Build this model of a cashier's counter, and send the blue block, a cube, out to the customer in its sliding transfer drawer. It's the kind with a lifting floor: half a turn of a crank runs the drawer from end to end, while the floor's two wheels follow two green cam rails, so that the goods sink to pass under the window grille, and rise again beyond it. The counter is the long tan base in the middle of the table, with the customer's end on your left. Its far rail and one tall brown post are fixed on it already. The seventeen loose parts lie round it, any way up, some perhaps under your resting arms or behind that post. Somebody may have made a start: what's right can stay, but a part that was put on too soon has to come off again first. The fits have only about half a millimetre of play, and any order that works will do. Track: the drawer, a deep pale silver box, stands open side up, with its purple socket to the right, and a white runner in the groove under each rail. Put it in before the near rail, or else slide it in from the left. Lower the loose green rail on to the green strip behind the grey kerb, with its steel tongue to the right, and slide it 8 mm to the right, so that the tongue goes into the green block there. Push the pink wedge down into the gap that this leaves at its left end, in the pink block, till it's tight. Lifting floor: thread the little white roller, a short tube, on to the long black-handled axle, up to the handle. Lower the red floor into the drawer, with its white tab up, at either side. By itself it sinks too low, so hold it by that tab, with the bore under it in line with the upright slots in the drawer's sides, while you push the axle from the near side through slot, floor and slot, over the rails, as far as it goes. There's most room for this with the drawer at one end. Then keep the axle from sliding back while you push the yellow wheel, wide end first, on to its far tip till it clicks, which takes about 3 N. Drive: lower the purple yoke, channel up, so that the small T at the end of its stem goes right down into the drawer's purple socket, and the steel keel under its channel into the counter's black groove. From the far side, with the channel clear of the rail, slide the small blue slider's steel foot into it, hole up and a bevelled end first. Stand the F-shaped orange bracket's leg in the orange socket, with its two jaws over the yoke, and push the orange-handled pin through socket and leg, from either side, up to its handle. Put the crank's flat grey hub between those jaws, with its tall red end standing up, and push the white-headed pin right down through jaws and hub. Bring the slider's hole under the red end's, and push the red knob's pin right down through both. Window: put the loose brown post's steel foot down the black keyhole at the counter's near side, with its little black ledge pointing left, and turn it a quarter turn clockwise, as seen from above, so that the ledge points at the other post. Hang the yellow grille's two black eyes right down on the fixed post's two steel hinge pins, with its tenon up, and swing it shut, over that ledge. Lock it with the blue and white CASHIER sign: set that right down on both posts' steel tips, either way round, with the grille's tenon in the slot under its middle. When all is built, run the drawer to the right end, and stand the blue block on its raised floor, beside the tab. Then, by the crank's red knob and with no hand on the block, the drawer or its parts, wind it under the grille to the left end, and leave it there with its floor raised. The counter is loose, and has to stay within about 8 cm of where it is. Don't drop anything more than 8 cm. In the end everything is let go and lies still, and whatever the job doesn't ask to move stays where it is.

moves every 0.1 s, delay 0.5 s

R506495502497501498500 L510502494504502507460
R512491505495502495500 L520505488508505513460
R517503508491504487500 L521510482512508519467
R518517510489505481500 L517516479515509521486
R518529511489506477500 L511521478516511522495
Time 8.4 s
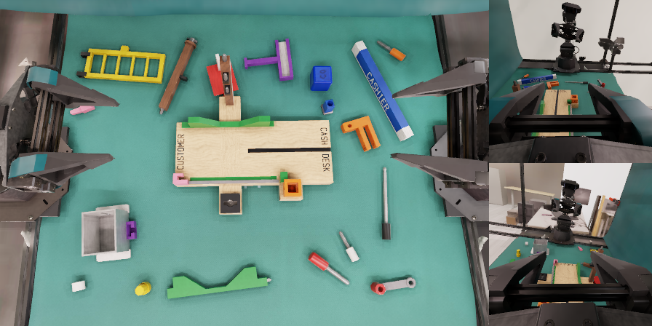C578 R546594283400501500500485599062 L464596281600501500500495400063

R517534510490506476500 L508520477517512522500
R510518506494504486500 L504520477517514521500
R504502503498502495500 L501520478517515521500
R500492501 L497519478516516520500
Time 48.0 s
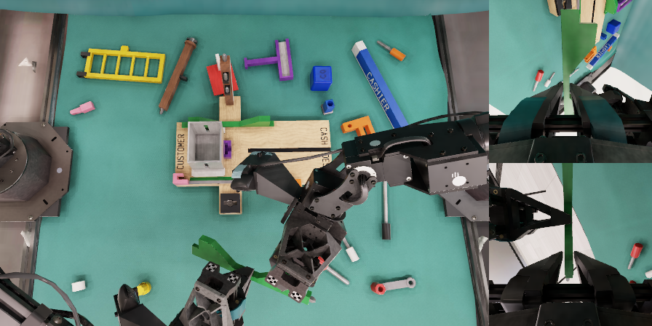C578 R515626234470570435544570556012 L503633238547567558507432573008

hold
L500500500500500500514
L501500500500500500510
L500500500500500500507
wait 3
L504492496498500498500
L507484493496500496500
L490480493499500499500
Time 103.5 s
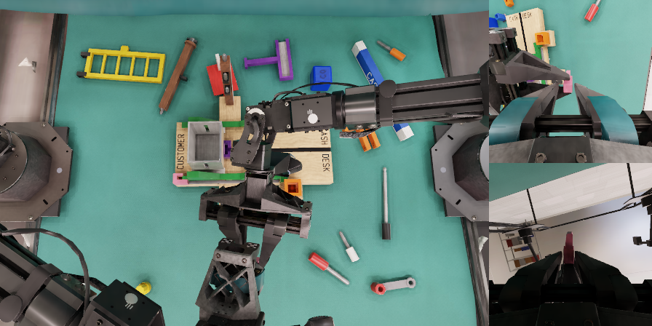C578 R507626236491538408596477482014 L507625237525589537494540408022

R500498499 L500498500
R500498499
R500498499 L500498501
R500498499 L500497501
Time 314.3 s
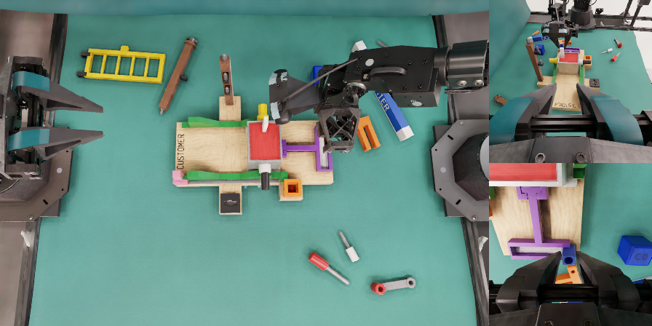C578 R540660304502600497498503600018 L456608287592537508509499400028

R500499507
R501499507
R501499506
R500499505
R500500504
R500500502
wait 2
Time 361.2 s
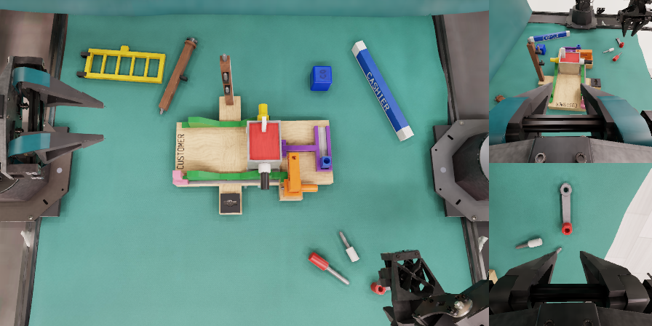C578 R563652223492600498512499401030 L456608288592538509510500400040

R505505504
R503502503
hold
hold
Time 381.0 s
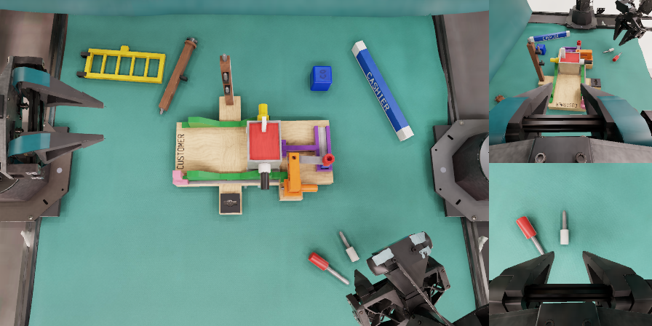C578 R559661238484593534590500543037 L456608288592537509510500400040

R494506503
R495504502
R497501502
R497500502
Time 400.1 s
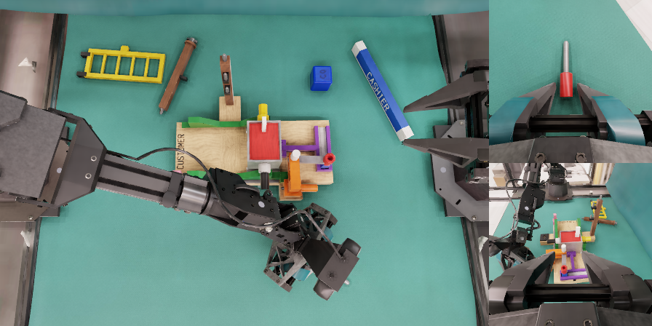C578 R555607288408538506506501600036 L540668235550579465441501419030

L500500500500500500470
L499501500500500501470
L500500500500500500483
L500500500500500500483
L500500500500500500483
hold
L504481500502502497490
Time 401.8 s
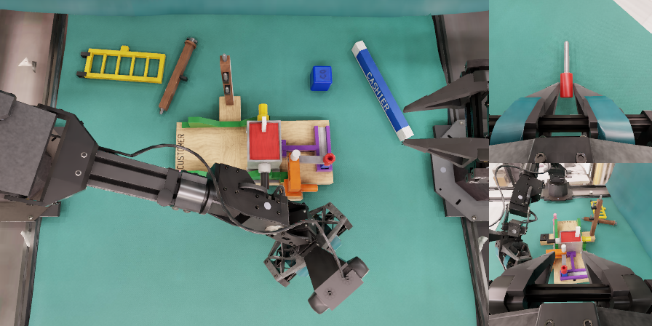C578 R555607288408538506506501600036 L540661237548583470425521437017

L505469525524518494490
L505468526525517495490
L505467528525517496490
L505464529525516496490
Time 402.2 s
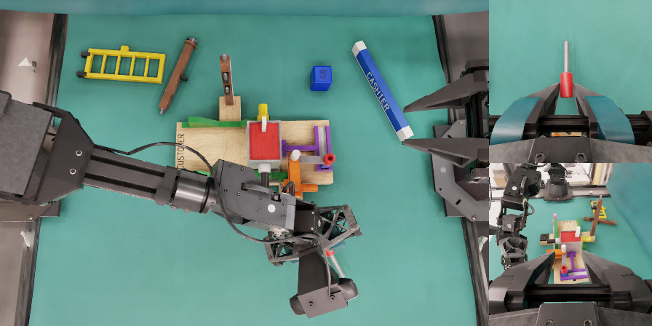C578 R555607288408538506506501600036 L540658243547586482414540468017

L504462531526515497490
L503461533527514498490
L503461535527513498490
L502460536528512499490
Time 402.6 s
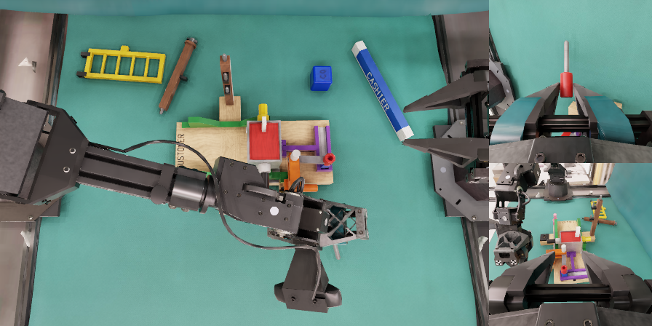C578 R555607288408538506506501600036 L541653251548588497412548504017

L500461536529512501490
L496468539530511504490
L492474541530509506490
L495474537527507504490
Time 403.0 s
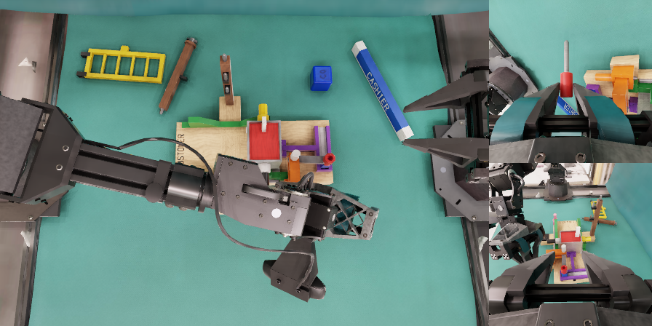C578 R555607288408538506506501600036 L542646261549586514417542537017

L499473533524506501490
L499480522515503499490
L498485515508501499490
L497490509504500500490
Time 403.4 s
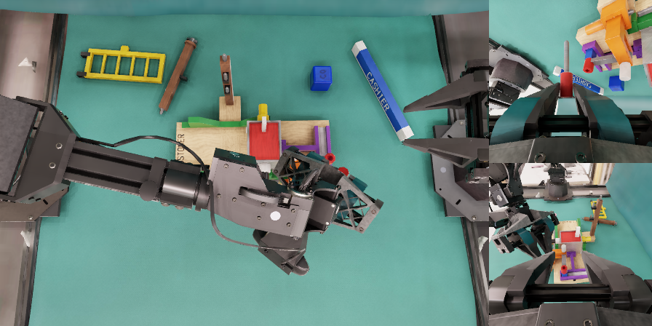C578 R555607288408538506506501600036 L542638274550580535424520562017

L497491506
L497490506
L497492506
L497492505
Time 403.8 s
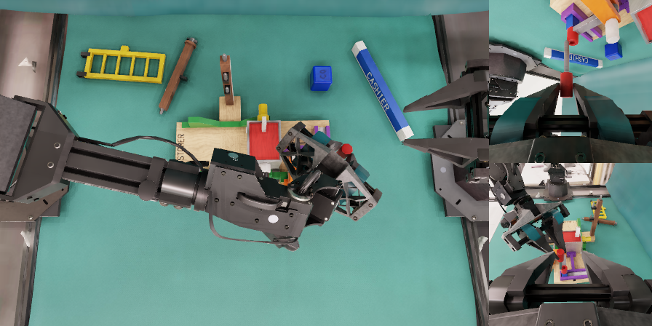C578 R555607288408538506506501600036 L542633282551571549429503570017

L497496504
L498499504
L500499503
L500500502
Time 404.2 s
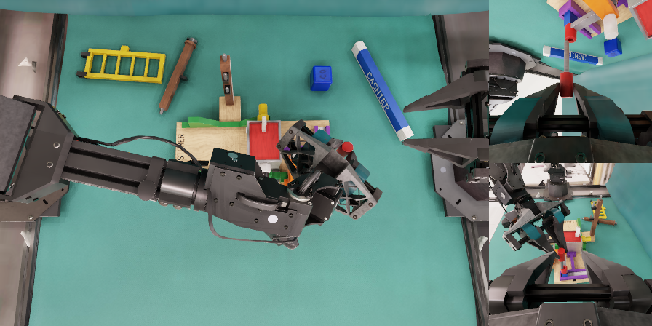C578 R555607288408538506506501600036 L542632283551570550429502571017

L500500502
hold
hold
hold
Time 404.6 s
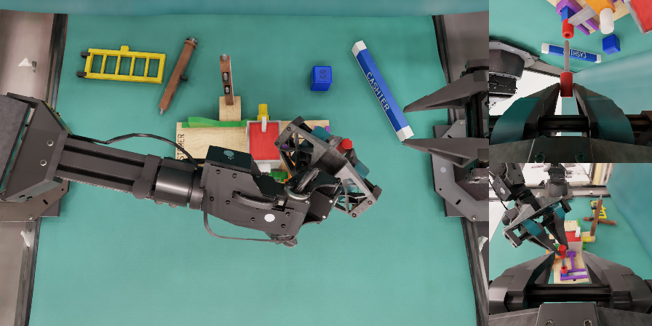C578 R555607288408538506506501600036 L542631284551569551429501570017

L498506499
L496511499502500500490
L498509498502500499490
L501504495502501497490
L502502493501501497490
L501503494
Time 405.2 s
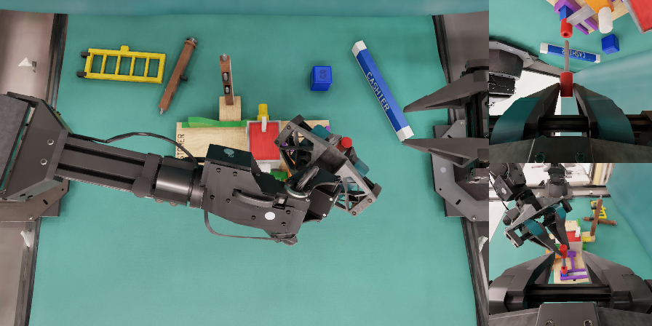C578 R555607288408538506506501600036 L541631284551569551429501570017

L500505493
L500506493
L500507493
L499508492
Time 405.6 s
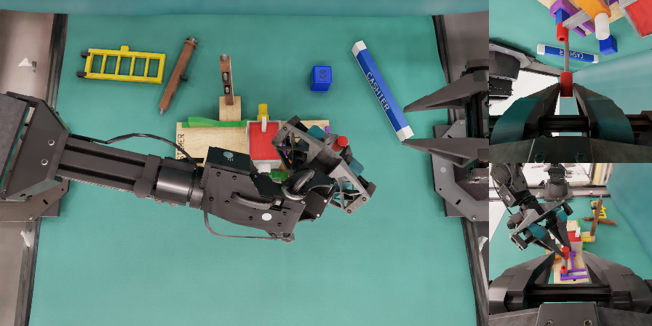C578 R555607288408538506506501600036 L541634286552567553428500570017

L499509493
L499510493
L500510491
L500510492
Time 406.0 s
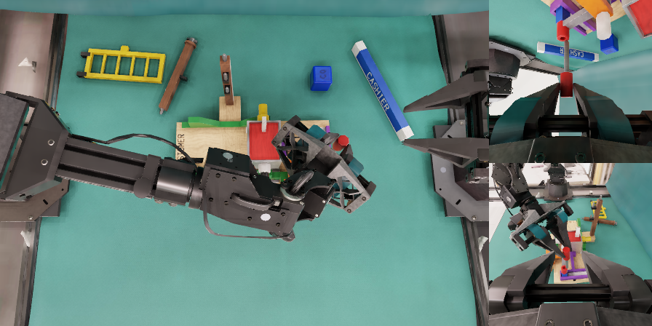C578 R555607288408538506506501600036 L541634286553566553428501570017

L500510492
L500510492
L500510492
L500510492
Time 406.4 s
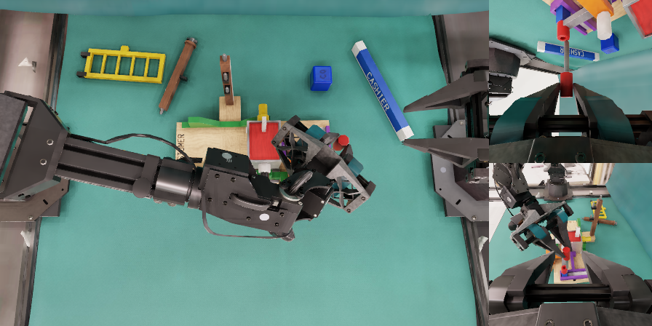C578 R555607288408538506506501600036 L541634286553566554428501570017

L500510493
L500510494
L500509493
L500509495
L500509495
L500509495
L500509495
L500509495
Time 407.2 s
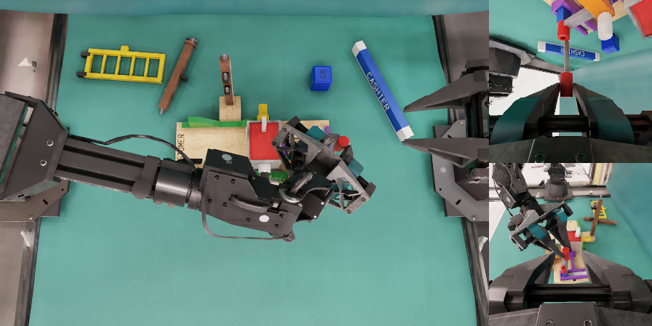C578 R555607288408538506506501600036 L542634286554565554428501570017

L500508495
L500509495
L500509495
L500508496
L499509496
L500505498
L500501499499500500490
L502499499499500499490
L504496500500500498490
L504495498499500499490
L504496496498500501490
L502495495
L500494496499500502490
L500492497
L501490500
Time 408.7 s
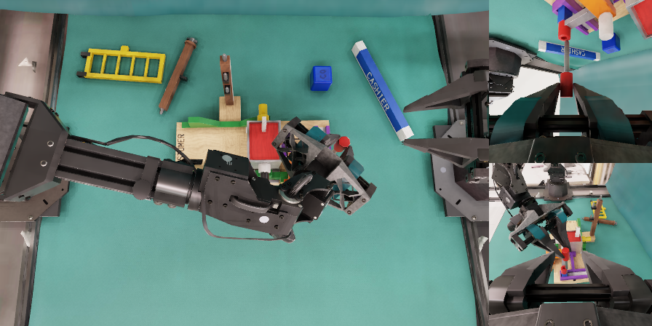C578 R555607288408538506506501600036 L542634286554565553428502570017

L501487504
L501486505
L502487506
L502487506
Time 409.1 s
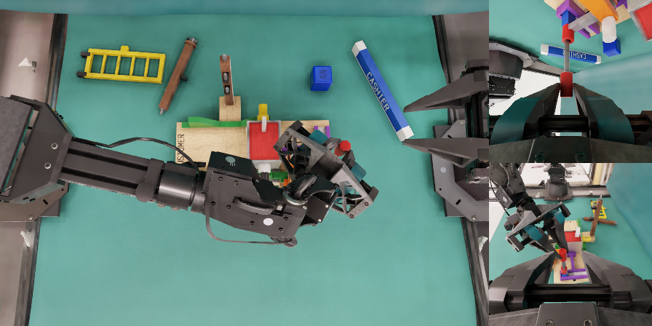C578 R555607288408538506506501600036 L542634283552568552428501570017

L502487506
L501487506
L502487506
L501488504
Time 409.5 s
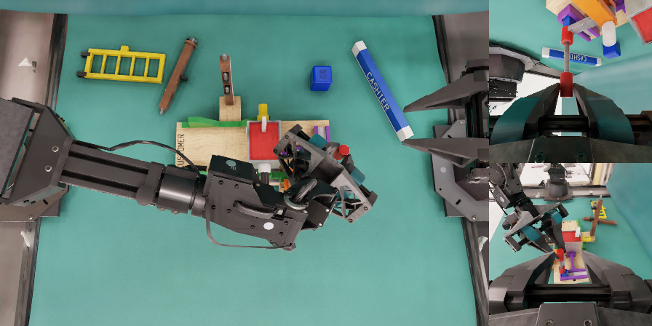C578 R555607288408538506506501600036 L541635282551569551429501570017

L501490504
L501492503
L500494503
L500498502
L500500502
hold
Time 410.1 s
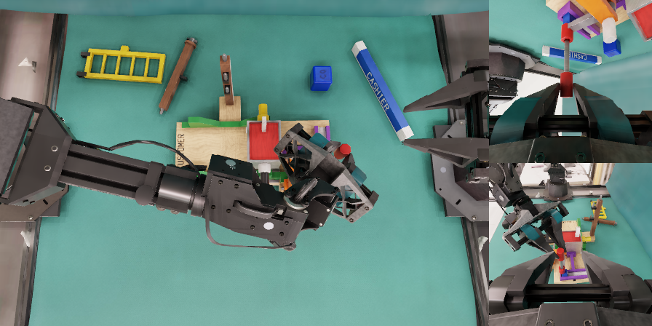C578 R555607288408538506506501600036 L542633283552568552429501570017

hold
hold
hold
L499498499
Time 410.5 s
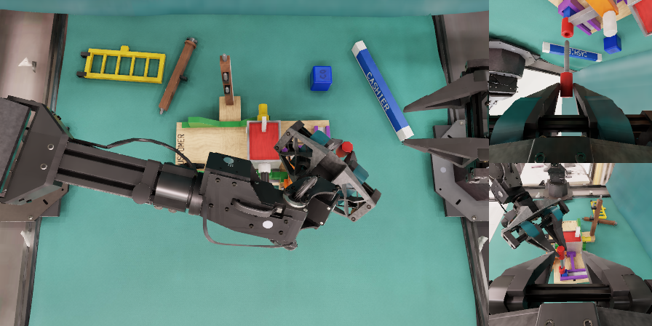C578 R555607288408538506506501600036 L542632283553568552429501570017

L497497497
L497496497
L498500496
L499503496
L499504496
L499503496
L499503497
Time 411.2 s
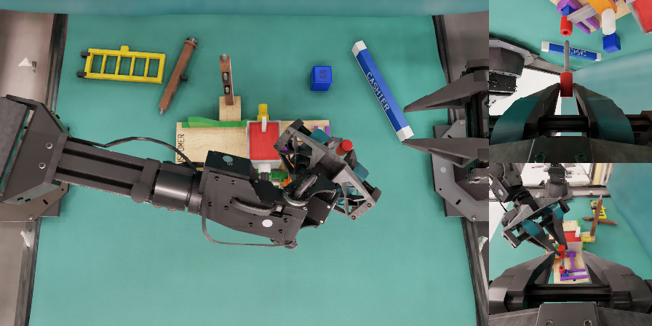C578 R555607288408538506506501600036 L542630283553567552429502570017

L499504497
L499503498
L499504498
L499503498
L498503499
L499502498
L499502498
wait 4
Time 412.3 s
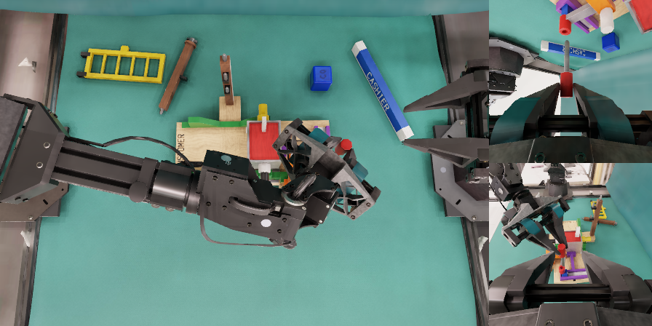C578 R555607288408538506506501600036 L541630283552567552429501570018

L500504500
L500508499
L500508500
L500507498
L501506498
L501506499
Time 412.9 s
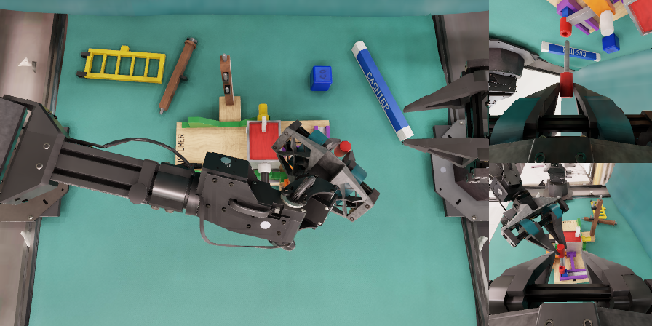C578 R555607288408538506506501600036 L541631283552568552429501570018

L501508499
L500509500
L501509499
L500510499
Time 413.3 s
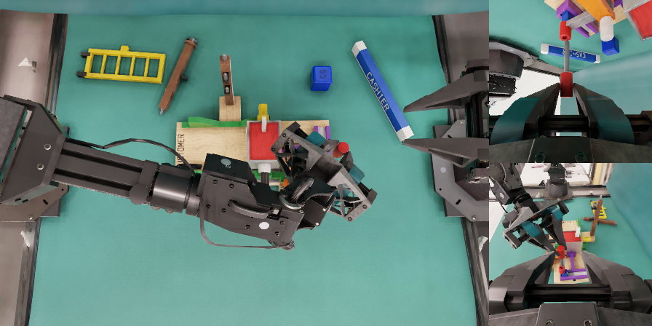C578 R555607288408538506506501600036 L541633283552567552428502570018

L501510499
L501509500
L501509499
L501509499
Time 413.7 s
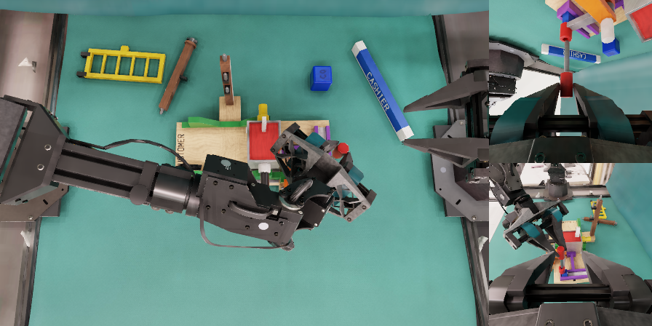C578 R555607288408538506506501600036 L541633283553567552428502570018

L501508500
L501510499
L501510500
L501508499
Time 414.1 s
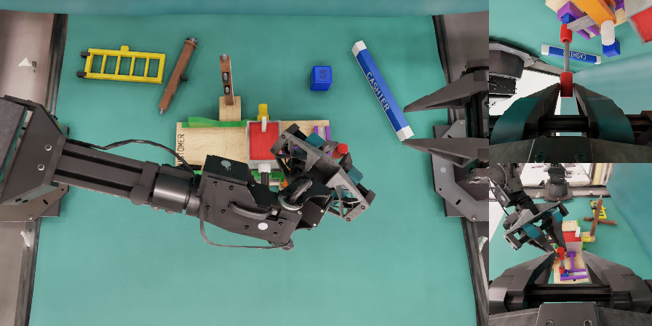C578 R555607288408538506506501600036 L541634283553567552428503570018

L501505500
hold
hold
hold
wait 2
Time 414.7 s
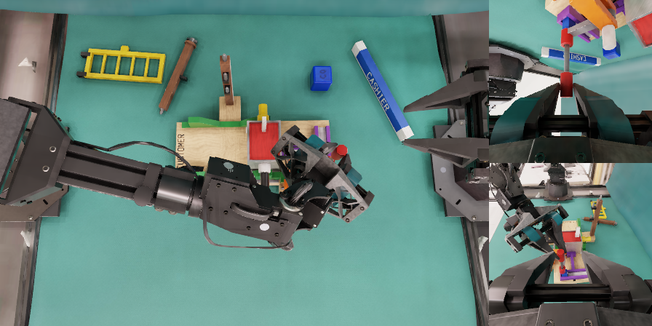C578 R555607288408538506506501600036 L541636283552567552429502570018

hold
L499503502
L499507505500500501490
L499508506
L499508507
L500507508
L500507508
L499507509
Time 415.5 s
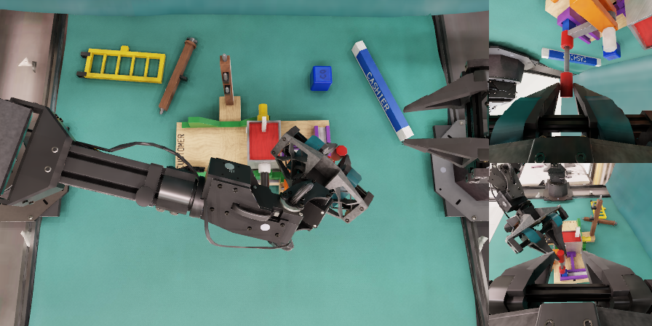C578 R555607288408538506506501600036 L541637283552567552429501570018

L499507508
L499506508
L499507509
L499508507
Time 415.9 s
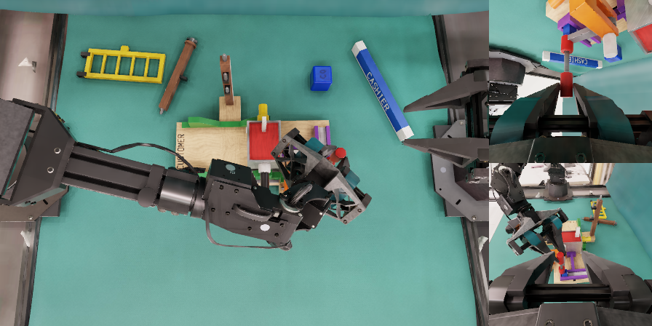C578 R555607288408538506506501600036 L541639282553568551430501571018

L498510508
L499510508500498500490
L499509508
L499509507
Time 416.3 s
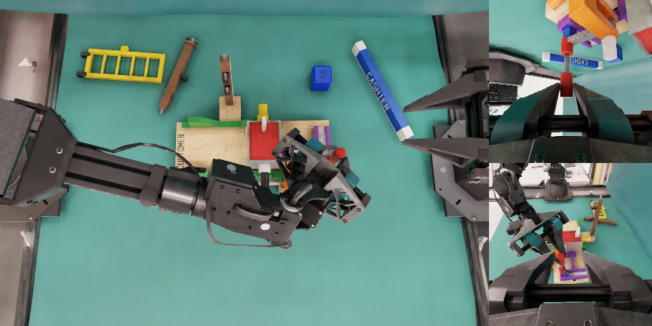C578 R555607288408538506506501600036 L542639283553567551430501571018

L499508507
L499507507
L498508507
L498507506
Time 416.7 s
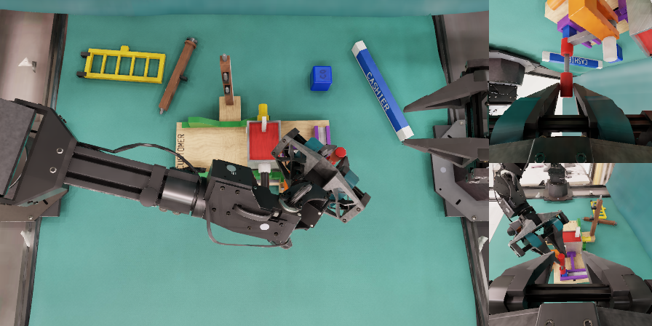C578 R555607288408538506506501600036 L542640283553567552429501571018

L498508506
L498506505
L499506505
L499506505
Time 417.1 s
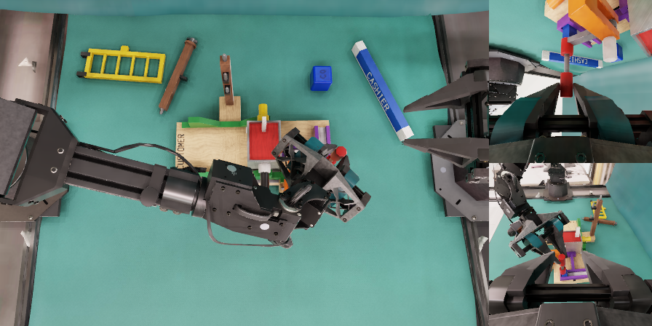C578 R555607288408538506506501600036 L542640283554566552429502571017

L498507505
L498507505
L498507505
L498508506
L498507505
L498506505
L498507505
L498507505
L498507505
L498507505
L498507505
L500502505
L503495505499499500490
L502497505499500501490
L500497505499500502490
L500498505
L499499505
L501497503
L501494499
L501494498
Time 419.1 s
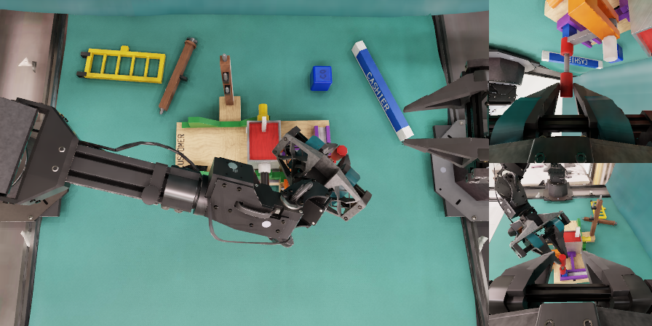C578 R555607288408538506506501600036 L542640284553567551430502571018

L501495499
L501497499
L500498499
L500497499
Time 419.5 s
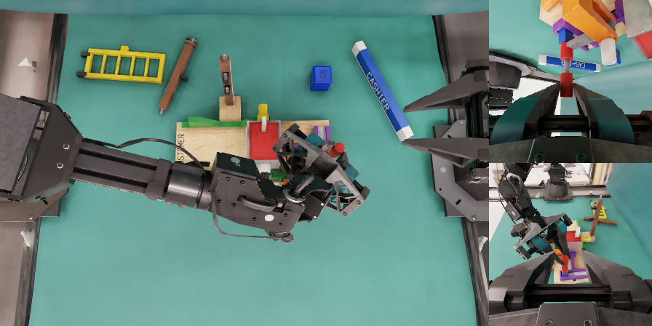C578 R555607288408538506506501600036 L542642285551569551429501570018

L500497500
L501496500
L501497500
L500497500
L500497499
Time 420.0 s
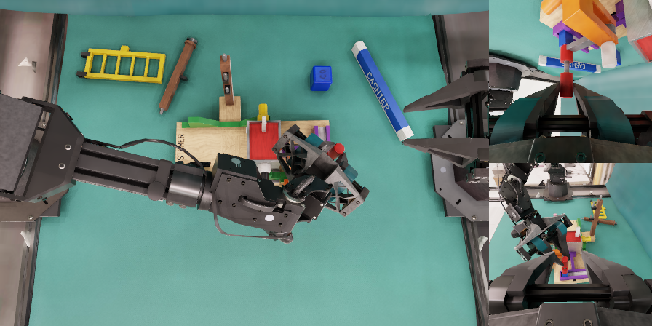C578 R555607288408538506506501600036 L542643285551569551429501570018

L501495499
L501495499
L500495499
L501494499
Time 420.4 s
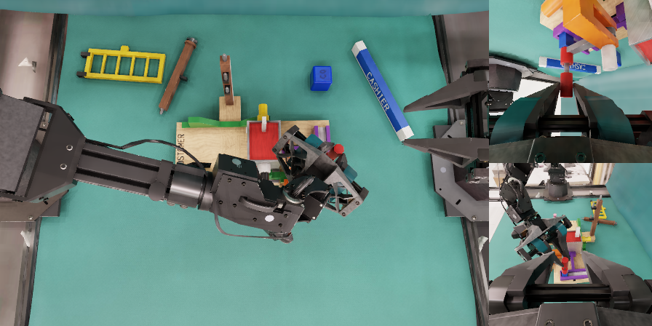C578 R555607288408538506506501600036 L542644285551569551429501570018

L501494500
L501494499
L501494499
L501494499
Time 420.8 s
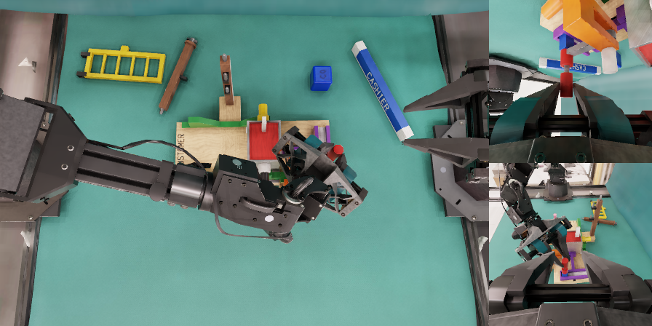C578 R555607288408538506506501600036 L542644285551569551429501570018

L501495499
L501494499
L501495499
L501496499
L501496498
L501496499
L501496498
L500497500
L501497499
L500497500
L500497500
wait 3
L499506500
L498511500500500501490
L498515500
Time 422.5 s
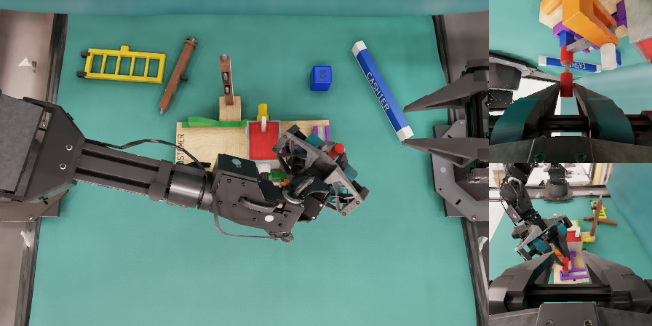C578 R555607288408538506506501600036 L542643285552568552429501570018

L498517500
L498519500
L498520500
L498521500
L499519500
L499519500
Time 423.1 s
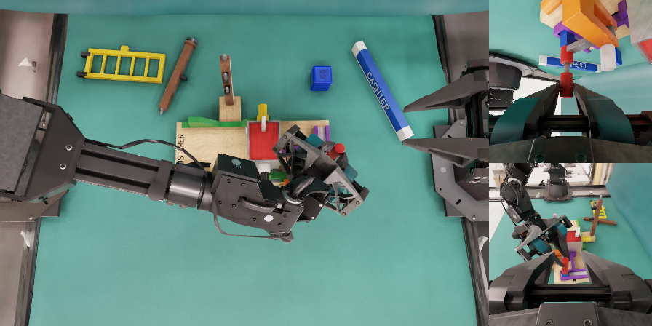C578 R555607288408538506506501600036 L542643285552568552429501570018

L499519500
L500518500
L500518499
L499515500
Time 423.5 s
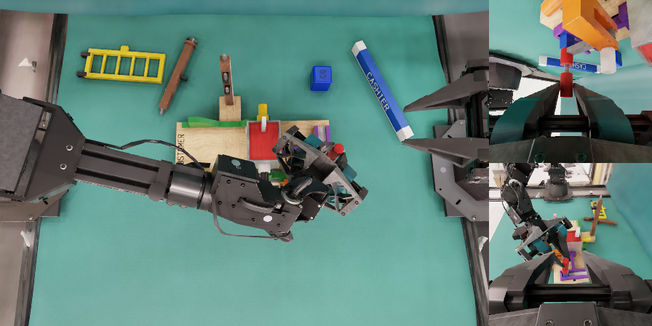C578 R555607288408538506506501600036 L542644285553568552429502570018

L499509500
L499505500
L499505500
L499506499
L499505499
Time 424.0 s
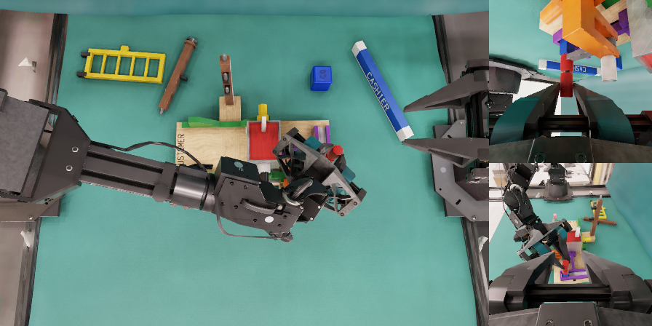C578 R555607288408538506506501600036 L542647285552568552429501570017

L499505499
L499505499
L499505499
L499505500
L499505499
L499505499
L499503500500500500514
L499500500500500500513
L498496500500500500510
L496492501
L493488498
L491483493
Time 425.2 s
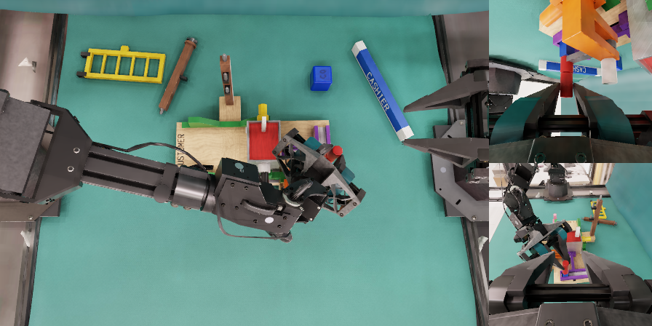C578 R555607288408538506506501600036 L542647285552568552429501570018

L485476493
L481470490
L474466491496495495500
L467465494493489492500
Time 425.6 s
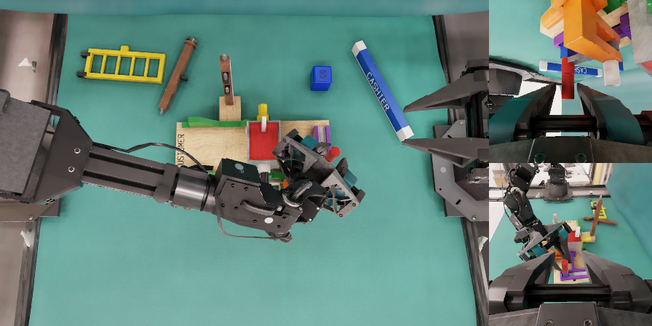C578 R555607288408538506506501600036 L542648285552568552429501571029

L464467503490482488500
L462472510488478485500
L462478516487476484500
L463481517487476484500
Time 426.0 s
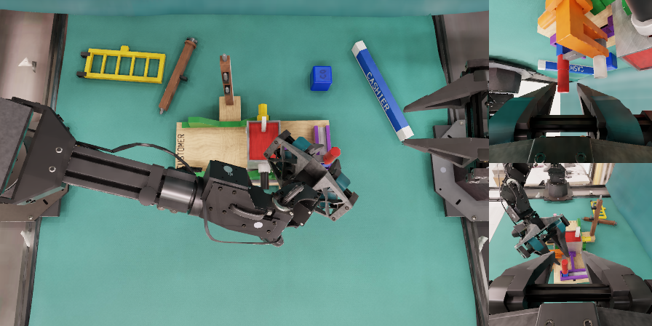C578 R555607288408538506506501600036 L537644283551568552428501570029

L464485518488476484500
L464488519488476484500
L464492521488476485500
L465493522488476484500
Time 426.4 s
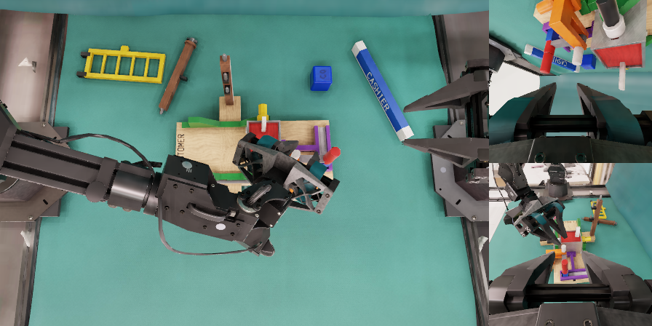C578 R555607288408538506506501600036 L526636284549568554416521550029

L465495523489475484500
L466497523489475484500
L467499521489476484500
L467501522490476483500
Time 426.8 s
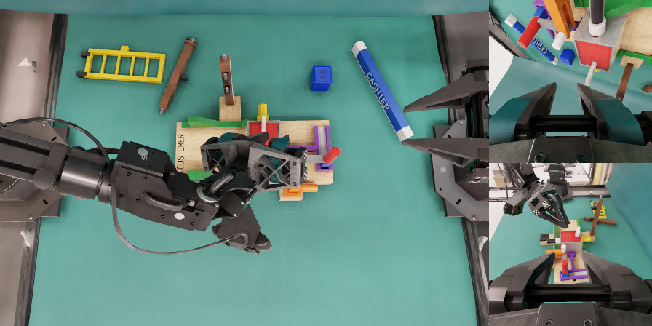C578 R555607288408538506506501600036 L515633288546567558412544519029

L468502521490476483500
L468504521490476483500
L470505521490476483500
L471505521490476483500
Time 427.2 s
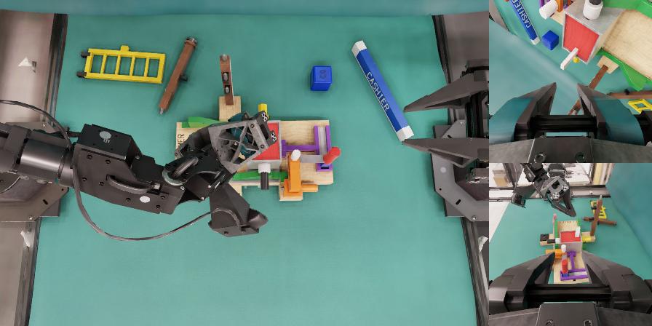C578 R555607288408538506506501600036 L504632295542567561423562485029

L473505520490476483500
L474506520491476482500
L475508520491476483500
L475509520491476483500
